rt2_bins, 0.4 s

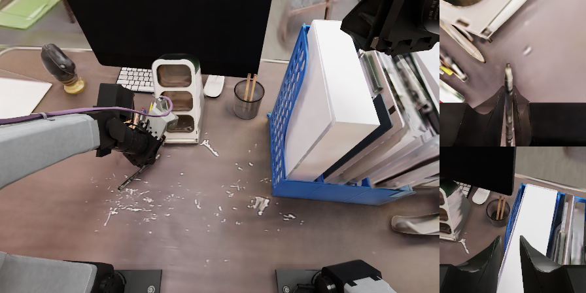R 318 -173 405, 93 17 -34, 18 -98 0, 20. L 308 190 17, 30 -28 -91, -68 -74 0, 8. Camera 55 -1 557, 48 0 -88, 0 -100 0

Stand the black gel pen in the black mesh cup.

0 128 128 128 128 128 128 193 126 128 156 128 130 128 255
